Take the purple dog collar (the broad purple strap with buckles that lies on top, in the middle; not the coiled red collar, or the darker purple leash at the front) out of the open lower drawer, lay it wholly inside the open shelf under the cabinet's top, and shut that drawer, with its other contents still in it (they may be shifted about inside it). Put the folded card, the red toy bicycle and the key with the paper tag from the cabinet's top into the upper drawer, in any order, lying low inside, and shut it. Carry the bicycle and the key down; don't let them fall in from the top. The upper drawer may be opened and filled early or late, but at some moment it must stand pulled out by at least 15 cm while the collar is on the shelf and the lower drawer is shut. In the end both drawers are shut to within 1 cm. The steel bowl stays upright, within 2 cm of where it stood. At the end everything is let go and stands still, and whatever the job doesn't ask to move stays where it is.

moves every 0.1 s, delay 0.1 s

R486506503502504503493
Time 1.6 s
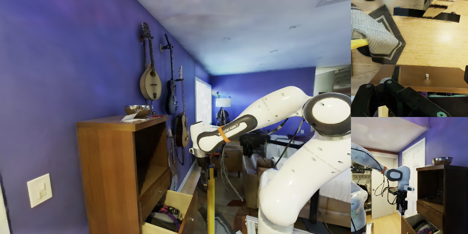C506 R539617433513599497468501405086e618512364

R472511507503507507493
R460517509505510510494
R468515505503509507500
R467517505503510507493
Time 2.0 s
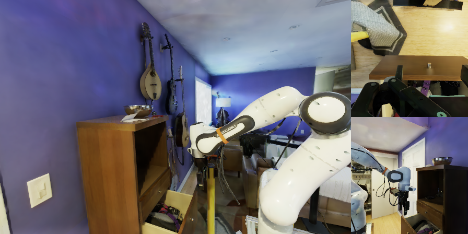C506 R532619436506600500464502407079e616511365

R463517506503511508493
R456519507504512511493
R467515504503509508500
R467518505503509507492
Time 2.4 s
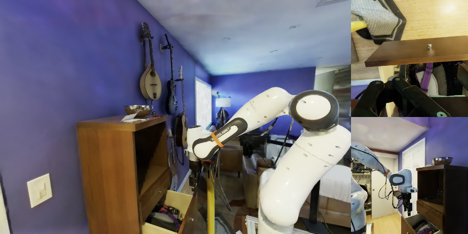C506 R522623438497600504455502411072e610509369

R465520506503510508492
R459522508504512509494
R468519505503510507500
R469524505502508506493
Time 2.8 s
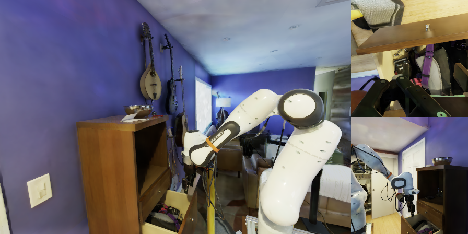C506 R512628441489599509447502415063e603507373

R468527506501508506493
R464531508502508506494
R471527507501506504500
R472531508500505502494
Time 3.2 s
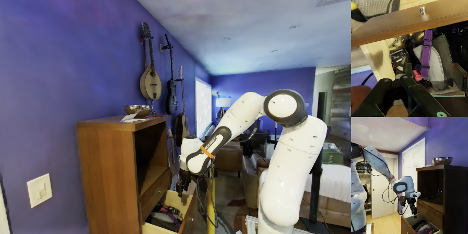C506 R504635442484598513442501419056e593507378

R471534509500504502494
R470537510500504501495
R474533508500503501500
R477532508499502500494
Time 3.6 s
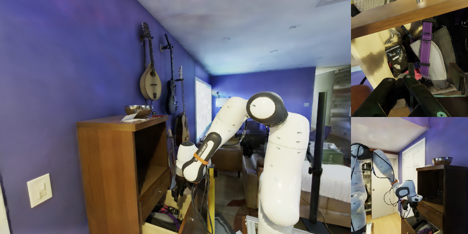C506 R497644444482597514440501420050e582508384

R480528507499502500494
R482524507499502500494
R484520506
R486517504
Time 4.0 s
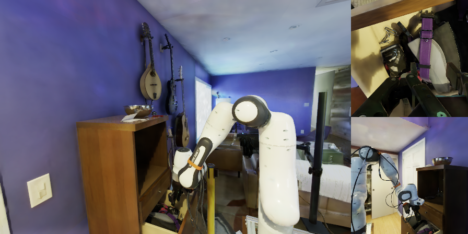C506 R493651446483597514439501421044e572510389

R487514503
R489513502
R490511502
R490511502
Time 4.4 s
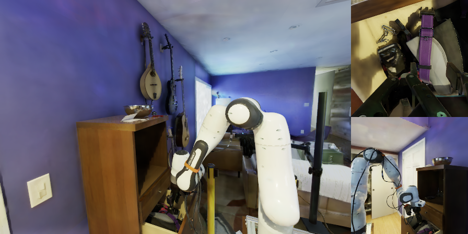C506 R491655447483597514439501421044e567512392

R490511502
R492509502
R493507501
R495504500
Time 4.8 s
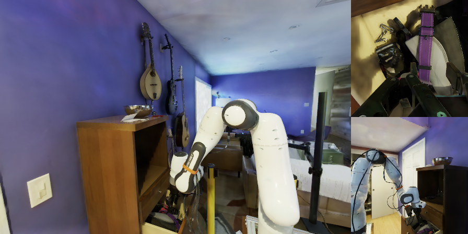C506 R489658448483597514439501421044e564513393

R495502500
R496501500
R496501499
R497502499
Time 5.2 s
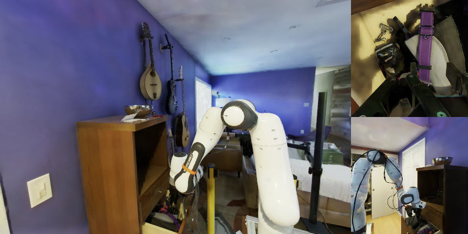C506 R488658448483597514439500421044e564513394

R498502500
hold
hold
hold
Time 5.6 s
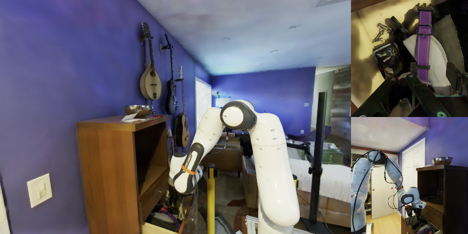C506 R488658447482598514438500422044e563514394

hold
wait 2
R499513503
R496526505
R494538508
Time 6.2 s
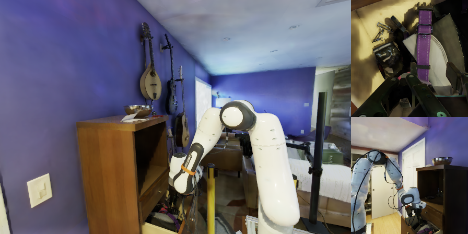C506 R487659448482597514438500422044e562515395

R493547510
R492544511
R492539510
R493531509
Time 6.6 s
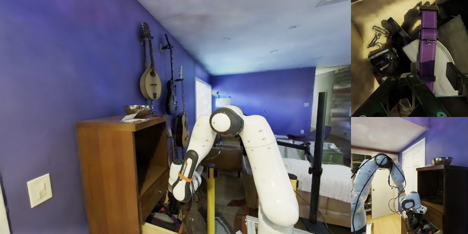C506 R486671449482597514437500422044e553520400

R493525507
R495515505
R497508504
R499503503
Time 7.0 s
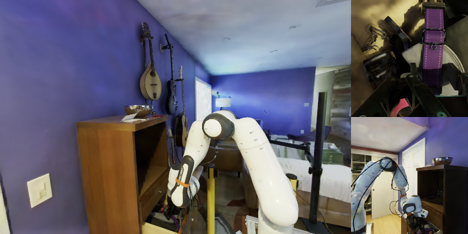C506 R485678451483598514437500422044e548525404

R500500502
R500499501500499500460
R501499501500499500460
R501500500500499500460
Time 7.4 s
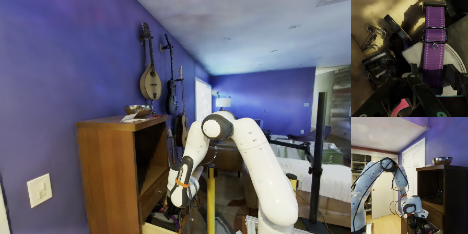C506 R484678451483597514437500422037e547526404

R501500500500499500468
R501500500500499500475
R501500500500500500477
R501500500500500500478
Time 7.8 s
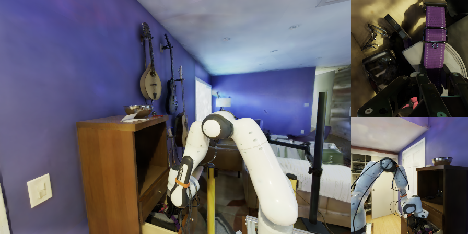C506 R484678451482597514438500422022e547526405

R501500500500500500478
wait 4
R501485499
R501470499
R502455499501498499490
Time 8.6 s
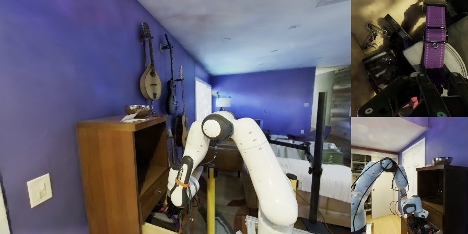C506 R484678452482597514438500422022e548525404

R505442498501496497490
R511444497502490493490
R516450496504484490490
R517464496505479491490
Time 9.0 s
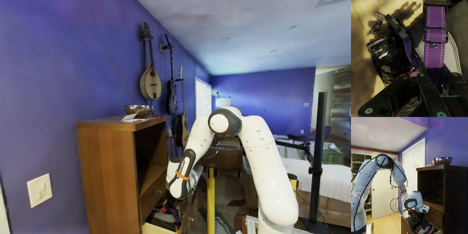C506 R483666453483597515442502418022e554520400

R516476496505476493490
R515485496505475495490
R514489497505474495490
R512490499506474497490
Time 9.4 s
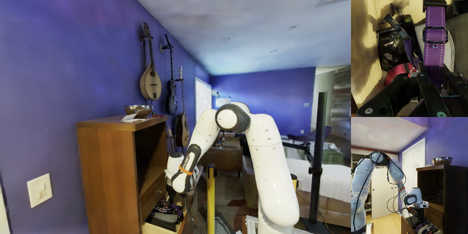C506 R485660453484597516463509408022e560516397

R509488499506473498490
R507486497506473499490
R507485495506473499490
R507479491507473499490
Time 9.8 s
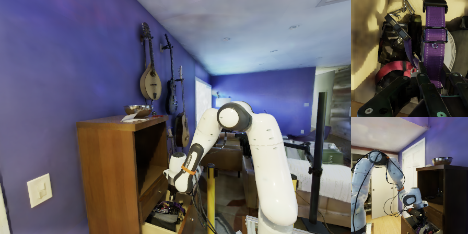C506 R487659453482597516489514402022e562515397

R508474486508473499490
R509468481509473499490
R510463477510474500490
R510454479510474500490
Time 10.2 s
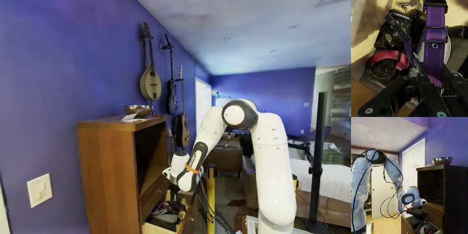C506 R488654450479596517515520403022e567513394

R510448481511474500490
R509434488511474501490
R510423493512475501490
R510415496511476501490
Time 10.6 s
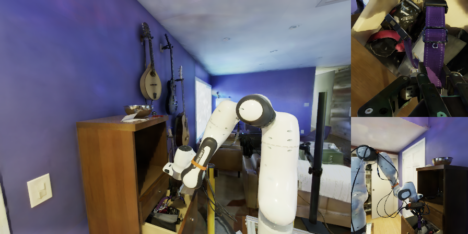C506 R488642447473594521539530413022e578509386

R510411496511476501490
R510411495510476501490
R510413494509476501490
R508438493506483501490
